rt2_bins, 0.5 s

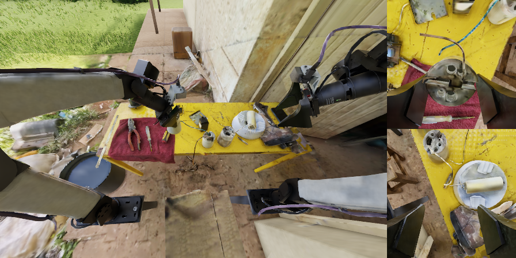R 263 -316 216, 24 66 -71, 93 -36 -2, 83. L 332 93 120, 15 -65 -74, -95 -30 7, 69. Camera 18 24 515, 54 -5 -84, -5 -100 2

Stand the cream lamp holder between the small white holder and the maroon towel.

0 128 128 128 128 128 128 13 92 99 125 128 128 111 173
